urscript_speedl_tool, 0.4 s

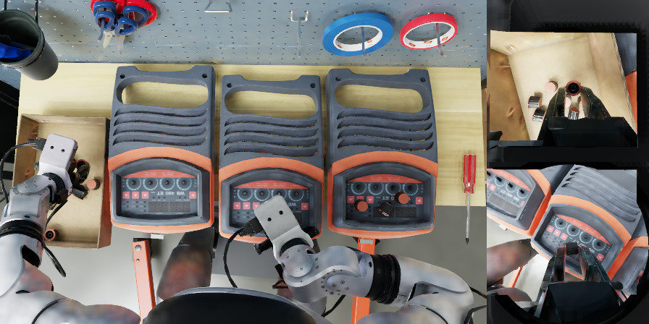R 37 732 -23, -28 83 49, 86 -1 51, 20. L -343 812 73, 10 91 39, 96 2 -27, 22. Camera 855, -2 99 10, 100 2 0

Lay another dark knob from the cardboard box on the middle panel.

speedl(in_tool([-0.036, 0.090, -0.032, 0.15, -0.02, -0.24]), a=5) # right
rq_move(206) # right
speedl(in_tool([0.052, 0.001, -0.112, -0.11, 0.02, 0.18]), a=5) # left
rq_move(202) # left
